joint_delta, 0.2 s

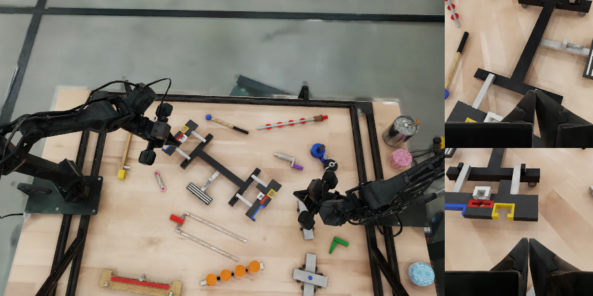R joints 23 66 18 -5 39 43, 10 -203 76, 40 66 -64, 84 -54 -3, 0. L joints 42 76 39 -18 31 50, 139 167 126, -7 -71 -70, -95 25 -16, 0. Camera -305 29 1070, 42 0 -91, 3 -100 2

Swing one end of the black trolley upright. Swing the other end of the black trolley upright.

R523576525491558562500 L621674598448612642500
